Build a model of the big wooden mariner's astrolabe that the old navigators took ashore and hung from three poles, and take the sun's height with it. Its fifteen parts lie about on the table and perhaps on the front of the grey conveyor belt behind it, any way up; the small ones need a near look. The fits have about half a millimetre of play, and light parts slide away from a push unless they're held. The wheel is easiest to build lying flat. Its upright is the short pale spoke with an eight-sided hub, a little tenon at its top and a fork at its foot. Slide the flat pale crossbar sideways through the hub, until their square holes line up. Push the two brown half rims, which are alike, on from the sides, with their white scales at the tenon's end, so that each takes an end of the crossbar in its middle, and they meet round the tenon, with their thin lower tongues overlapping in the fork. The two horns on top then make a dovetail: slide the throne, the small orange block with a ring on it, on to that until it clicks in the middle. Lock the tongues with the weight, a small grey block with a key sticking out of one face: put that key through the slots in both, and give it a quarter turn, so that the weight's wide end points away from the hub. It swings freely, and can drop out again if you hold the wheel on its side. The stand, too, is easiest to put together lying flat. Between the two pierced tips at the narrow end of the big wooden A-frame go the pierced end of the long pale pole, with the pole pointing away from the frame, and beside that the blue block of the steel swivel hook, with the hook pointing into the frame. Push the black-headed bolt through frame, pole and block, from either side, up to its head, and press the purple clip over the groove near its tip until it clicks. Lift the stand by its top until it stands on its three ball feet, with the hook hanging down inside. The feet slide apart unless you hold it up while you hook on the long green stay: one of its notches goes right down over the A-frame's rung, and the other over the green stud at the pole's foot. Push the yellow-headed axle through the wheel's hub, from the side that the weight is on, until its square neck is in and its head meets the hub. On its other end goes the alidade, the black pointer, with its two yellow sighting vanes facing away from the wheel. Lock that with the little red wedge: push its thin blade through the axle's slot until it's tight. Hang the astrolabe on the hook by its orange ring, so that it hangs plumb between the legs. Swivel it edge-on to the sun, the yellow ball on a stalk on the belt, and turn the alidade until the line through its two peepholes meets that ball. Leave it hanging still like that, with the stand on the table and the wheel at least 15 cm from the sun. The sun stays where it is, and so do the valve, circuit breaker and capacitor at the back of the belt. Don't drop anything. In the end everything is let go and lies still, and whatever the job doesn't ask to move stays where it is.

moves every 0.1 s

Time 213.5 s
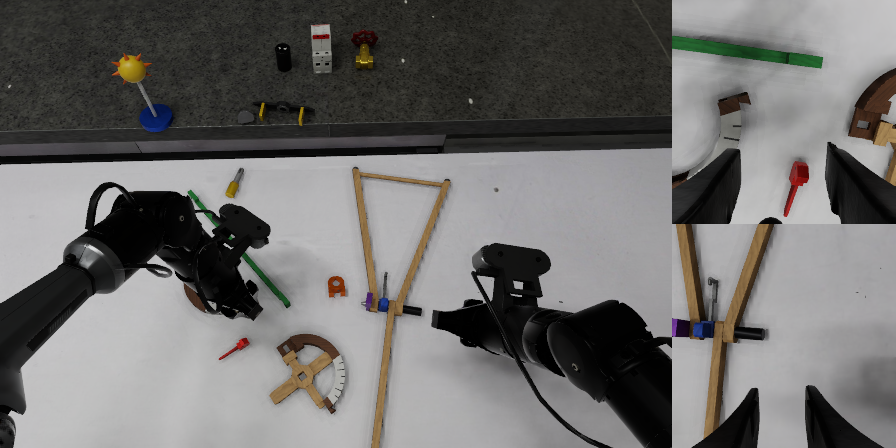C561 R545649298484591539597521490021 L465661310524597495576478439045

L483493512499477505500
L483493512500477505500
L483494512500477506500
L482494512500477506500
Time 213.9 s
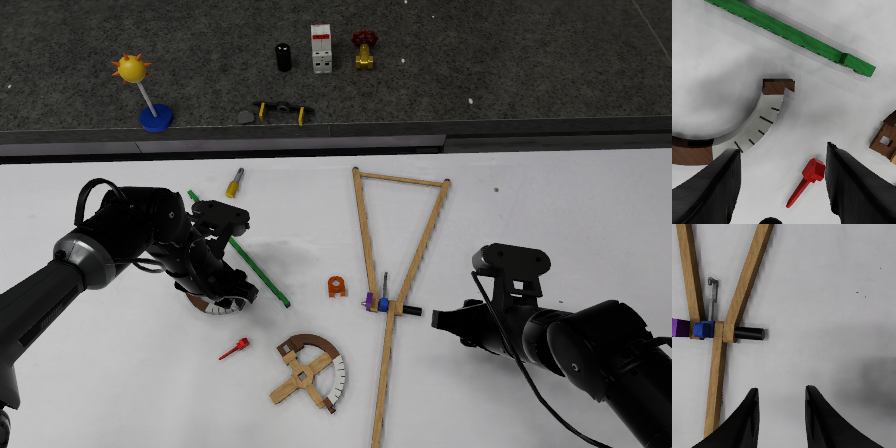C561 R545649298484591539597521490021 L460661312519598497591481462045

L482495512500477506500
L481496512500477505500
L481497511500477505500
L481498511500477506500
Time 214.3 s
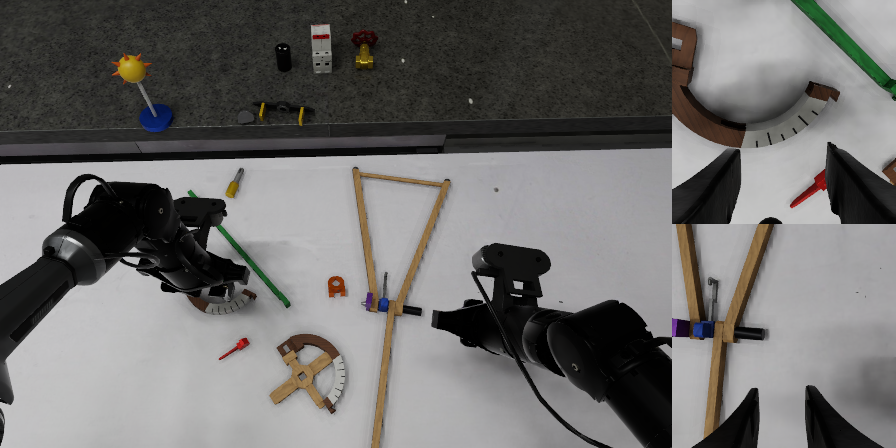C561 R545649298484591539597521490021 L454661314514599498598486488045

L481499511500477506500
L480500511501477506500
L479501511501477506500
L480502511501479506500
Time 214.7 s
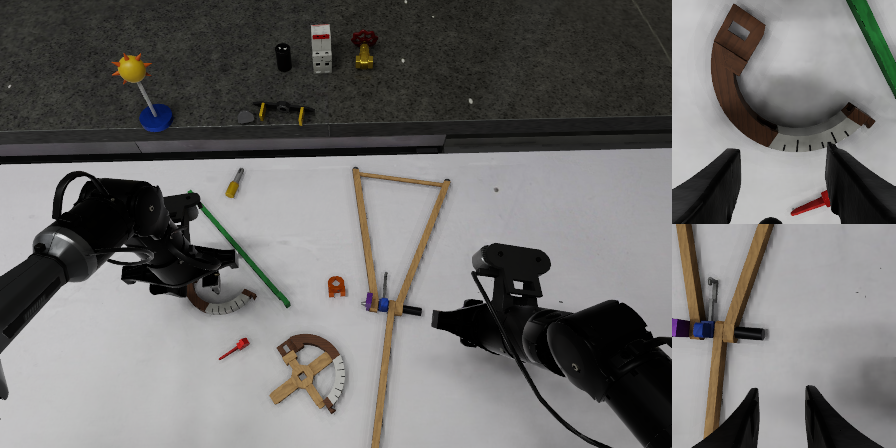C561 R545649298484591539597521490021 L448662315509600499598491515045

L482503510501482506500
L485502510501485505500
L490500509502491504500
L490500509503492504500
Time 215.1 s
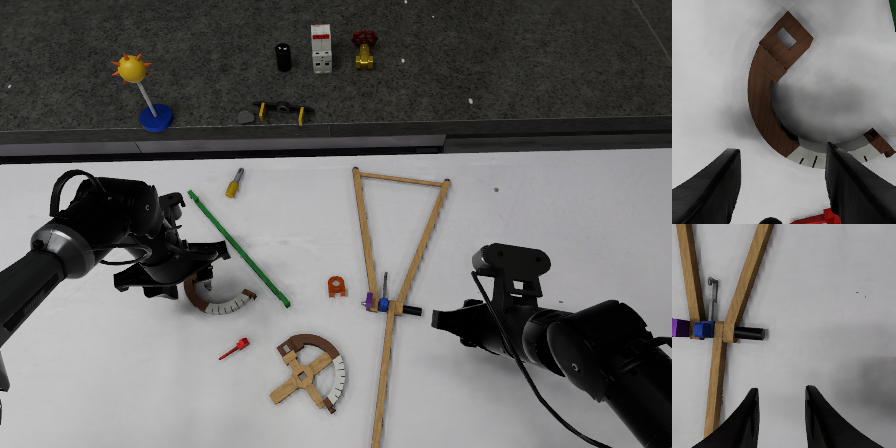C561 R545649298484591539597521490021 L445663316506600498595495532045

L490500509503492504500
L488501510503491504500
L490501509502493504500
L491500508502495504500
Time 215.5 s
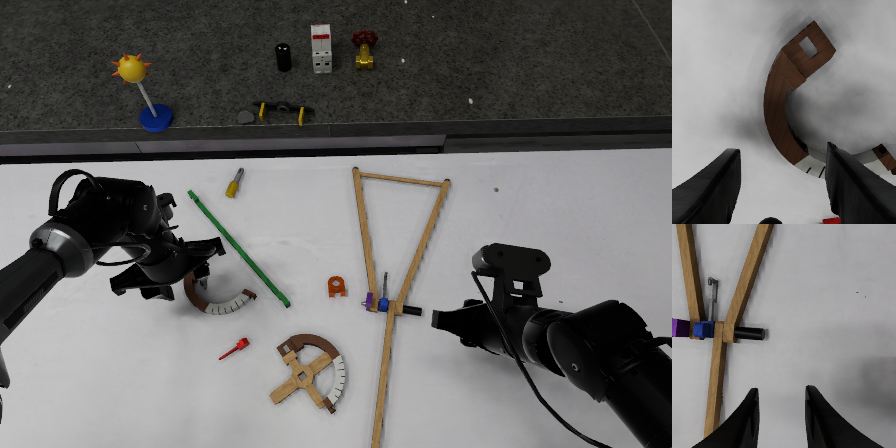C561 R545649298484591539597521490021 L443664316504600498591498541045

L492500508503496504500
L493498509503497503500
L494498509503499502500
L495498508503500502500
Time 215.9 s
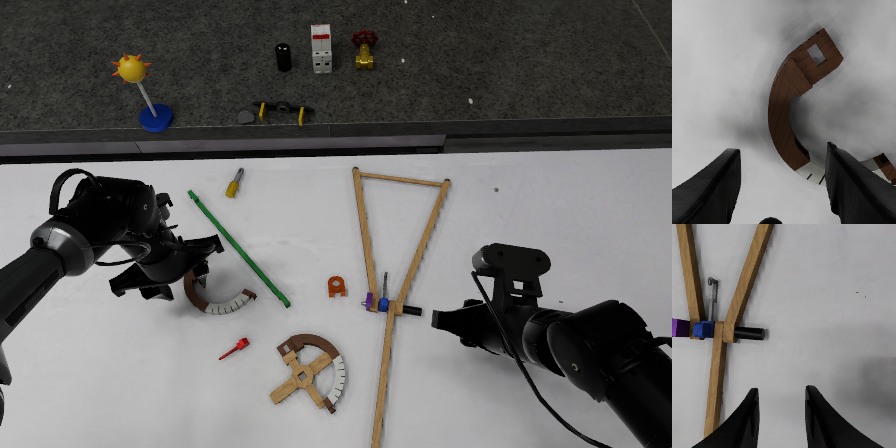C561 R545649298484591539597521490021 L442665316503600497589498545045

L495498507503501503500
L496497507504501503500
L496497507504502503500
L497498506503502502500
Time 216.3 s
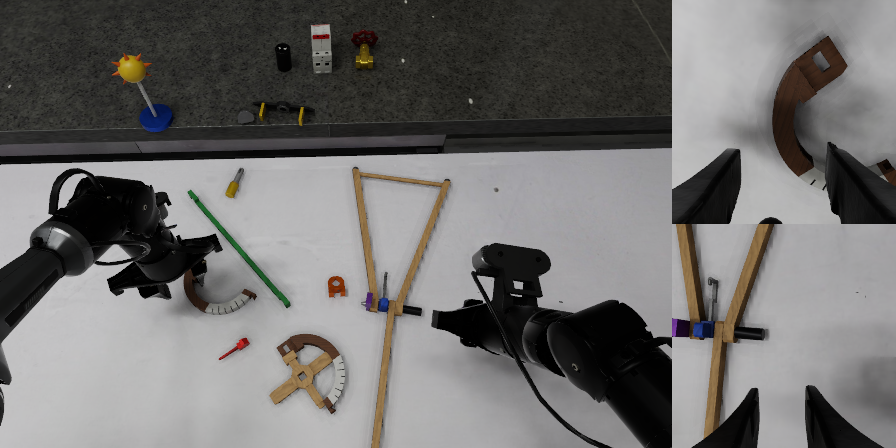C561 R545649298484591539597521490021 L441665317502600499589499545045

L499497504
L500498503
hold
hold
